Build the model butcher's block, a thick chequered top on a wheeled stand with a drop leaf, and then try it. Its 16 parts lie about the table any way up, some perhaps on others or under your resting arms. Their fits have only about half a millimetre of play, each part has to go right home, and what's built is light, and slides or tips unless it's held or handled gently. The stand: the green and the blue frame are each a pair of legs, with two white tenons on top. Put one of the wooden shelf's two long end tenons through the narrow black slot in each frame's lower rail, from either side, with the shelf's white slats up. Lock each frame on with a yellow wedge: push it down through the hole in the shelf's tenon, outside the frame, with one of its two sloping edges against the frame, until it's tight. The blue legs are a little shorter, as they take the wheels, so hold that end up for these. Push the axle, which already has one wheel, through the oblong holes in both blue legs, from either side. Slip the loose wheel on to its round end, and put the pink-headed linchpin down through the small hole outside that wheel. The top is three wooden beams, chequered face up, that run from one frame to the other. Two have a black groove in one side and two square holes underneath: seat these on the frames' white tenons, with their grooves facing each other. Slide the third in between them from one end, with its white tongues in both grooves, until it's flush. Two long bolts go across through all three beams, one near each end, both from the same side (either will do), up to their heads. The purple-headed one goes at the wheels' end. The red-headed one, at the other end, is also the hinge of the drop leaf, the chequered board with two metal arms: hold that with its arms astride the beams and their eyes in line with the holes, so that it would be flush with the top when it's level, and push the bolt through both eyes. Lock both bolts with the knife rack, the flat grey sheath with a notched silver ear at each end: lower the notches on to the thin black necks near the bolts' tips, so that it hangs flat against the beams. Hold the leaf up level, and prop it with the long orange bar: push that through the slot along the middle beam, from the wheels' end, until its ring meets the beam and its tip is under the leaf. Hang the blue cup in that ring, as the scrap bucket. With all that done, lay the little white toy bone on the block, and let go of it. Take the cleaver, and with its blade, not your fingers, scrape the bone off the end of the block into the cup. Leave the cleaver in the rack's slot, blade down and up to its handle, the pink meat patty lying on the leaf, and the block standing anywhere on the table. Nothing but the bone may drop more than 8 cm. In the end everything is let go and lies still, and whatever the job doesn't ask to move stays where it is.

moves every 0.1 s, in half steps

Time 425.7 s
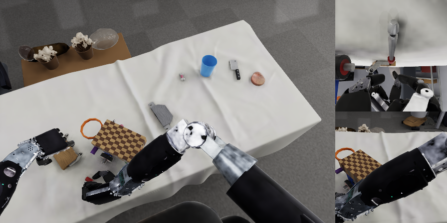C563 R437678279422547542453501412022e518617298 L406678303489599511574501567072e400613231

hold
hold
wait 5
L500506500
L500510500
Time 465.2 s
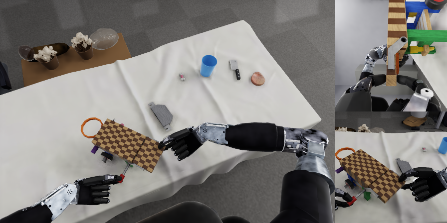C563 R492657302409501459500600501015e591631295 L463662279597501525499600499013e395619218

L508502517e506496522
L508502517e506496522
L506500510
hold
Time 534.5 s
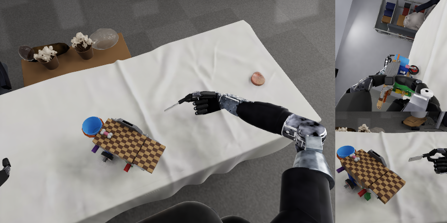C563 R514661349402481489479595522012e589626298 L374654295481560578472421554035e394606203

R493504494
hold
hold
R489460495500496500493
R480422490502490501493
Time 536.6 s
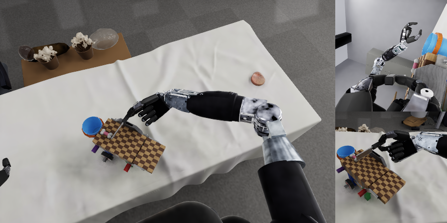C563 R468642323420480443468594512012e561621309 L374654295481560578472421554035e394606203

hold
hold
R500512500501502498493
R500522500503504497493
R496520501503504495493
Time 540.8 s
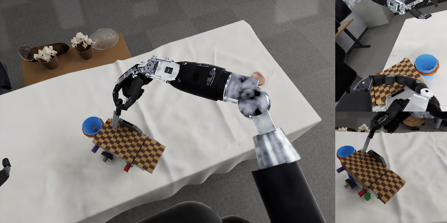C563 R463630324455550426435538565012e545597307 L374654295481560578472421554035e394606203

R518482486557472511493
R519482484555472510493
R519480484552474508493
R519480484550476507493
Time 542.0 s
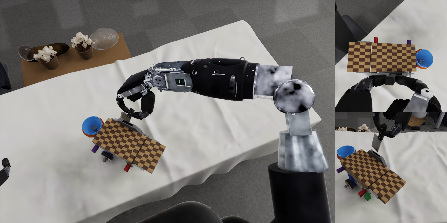C563 R472627317468588465412485545012e555580303 L374654295481560578472421554035e394606203

hold
hold
R501508498500496500493
R499516496
R499510498
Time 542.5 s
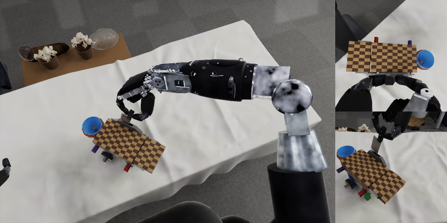C563 R472629316468588465411485543012e554581303 L374654295481560578472421554035e394606203

hold
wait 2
R500502500
R502502499
hold
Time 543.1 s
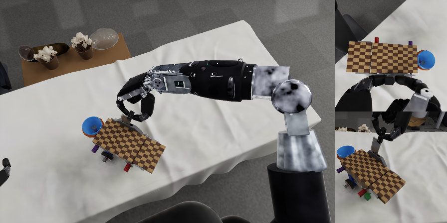C563 R472629316468588464411485543012e554581303 L374654295481560578472421554035e394606203

hold
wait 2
R501500502501498498493
R501502504
R499504504
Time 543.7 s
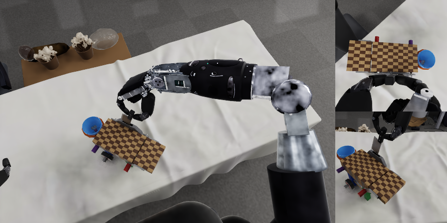C563 R472629317469588464411486543012e554581303 L374654295481560578472421554035e394606203

R501508502
R501508502
R500508500
R498508499
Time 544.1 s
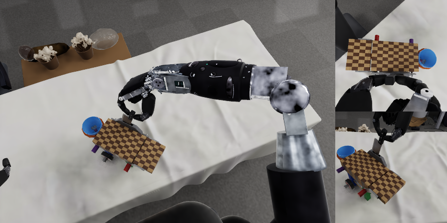C563 R473631317469588464411486543012e554582303 L374654295481560578472421554035e394606203

R499508498
R501506498
hold
hold
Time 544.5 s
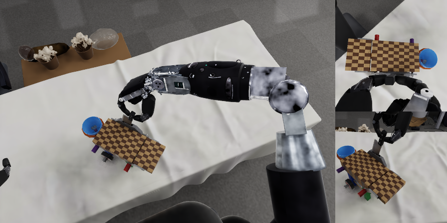C563 R473632317469588464411486543012e554582304 L374654295481560578472421554035e394606203

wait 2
R505500495499498498493
R513500491
R505500497494498490493
R493500504492498483493
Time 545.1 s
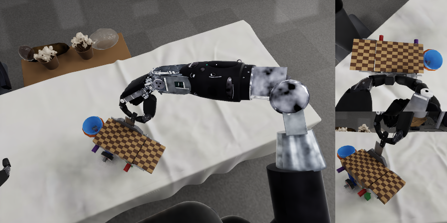C563 R474632316475589461409492541012e553582304 L374654295481560578472421554035e394606203

R483500508490500483493
R483500508491500481493
R483500508491500481493
R483500508491500481493
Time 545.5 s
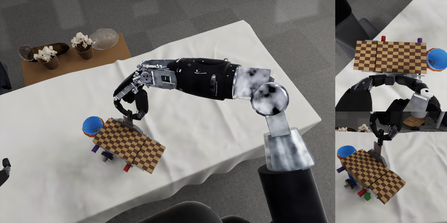C563 R471632318488588455409508541012e545584304 L374654295481560578472421554035e394606203

R486504507493502486493
R489508503496502493493
R496506501497500495493
R498506501
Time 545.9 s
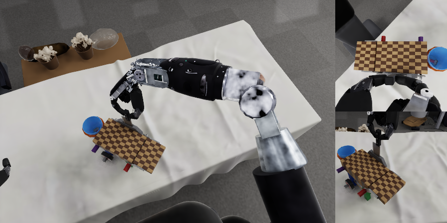C563 R469633318492588453410514541012e541586303 L374654295481560578472421554035e394606203

R498508501e487494494
R498510501e487494494
R498506501
hold
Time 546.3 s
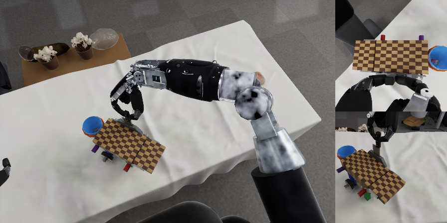C563 R469635318493588452410515541012e539585303 L374654295481560578472421554035e394606203

hold
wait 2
R500514500
R500526500
R502524499
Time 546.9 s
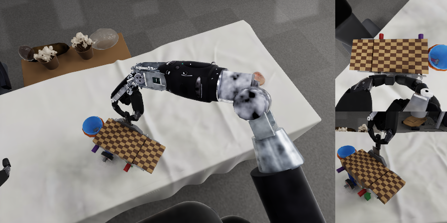C563 R469638319492588452410515541012e539587303 L374654295481560578472421554035e394606203

R502520499
R501518498
R501518498
R501514498
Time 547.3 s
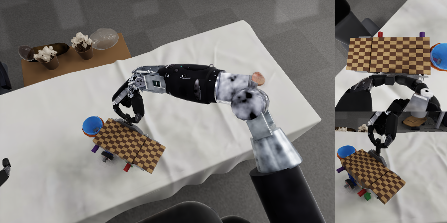C563 R469641319492588452410515541012e539588304 L374654295481560578472421554036e394606203

R502512501498500499493
R502512501
R500512500e491496496
R500510500e489494495
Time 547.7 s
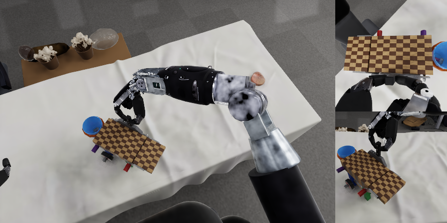C563 R469644319492587451410515541012e538589304 L374654295481560578472421554036e394606203

R500504500
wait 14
R500500500
hold
hold
hold
hold
R500500500500498500522
R500500500500498500522
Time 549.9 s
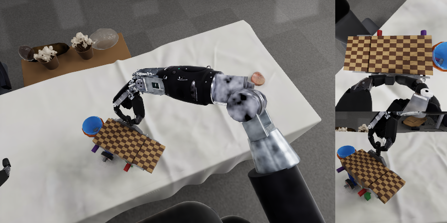C563 R469644319493587451410515541017e537588303 L374654295481560578472421554036e394606203

R499500502500500500512
R499498502500500500505
hold
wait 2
R501490502
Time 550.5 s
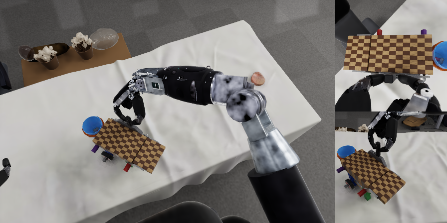C563 R469644319493587451410516541023e537588303 L374654295481560578472421554036e394606203

R501482504
R499456512
R500436516
R499456512
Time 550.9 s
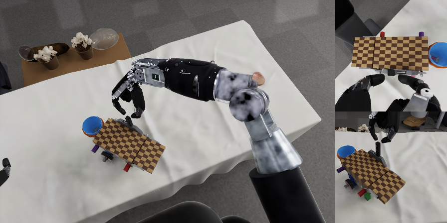C563 R469636321494587451410516541023e538586303 L374654295481560578472421554036e394606203

R499486504
hold
hold
R520494510499508502500
R540490519501516502500
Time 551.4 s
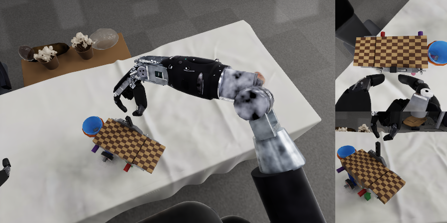C563 R472634322491587452411515544023e541585303 L374654295481560578472421554036e394606203

R571506535503530503508
R595524546503538503508
R606532551503544503509
R605534550505550503507
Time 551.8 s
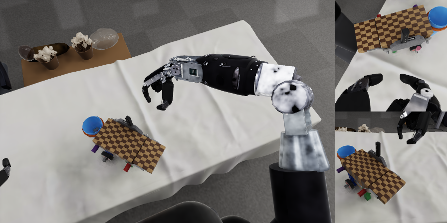C563 R490639332474588460428510568030e558582303 L374654295481560578472421554036e394606203

R606536551505554503510
R607536549503558503508
R606534547503562505511
R606534547505564505509
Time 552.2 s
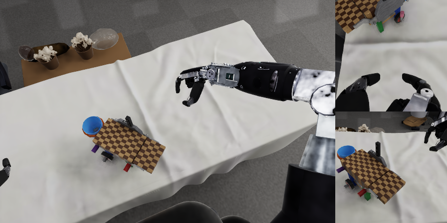C563 R509645341459588476458506591038e574582300 L374654295481560578472421554036e394606203

R606536547505566505511
R606536547505566505509
R606536547505568505511
R606536547505568505509
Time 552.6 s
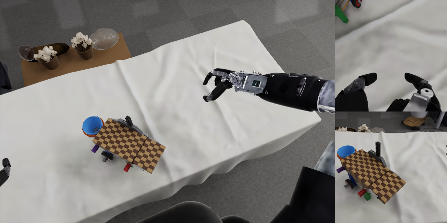C563 R530652352449586504508500600048e587585296 L374654295481560578472421554036e394606203

R604538544505568505512
R604538544505568505510
R604536546505566505511
R603536548505566503509
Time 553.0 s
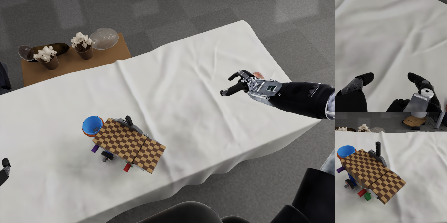C563 R552659362454583533556498583059e593589294 L374654295481560578472421554036e394606203

R601536548505564503511
R600536545505560503509
R602536546505556503510
R601536548505552503508
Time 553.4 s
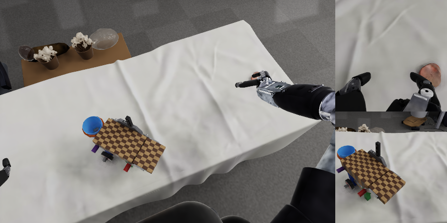C563 R574666373471579554587498549069e593595296 L374654295481560578472421554036e394606203

R599536547505548503509
R595538546503544503507
R579538539502538501507
R560536532502532501506
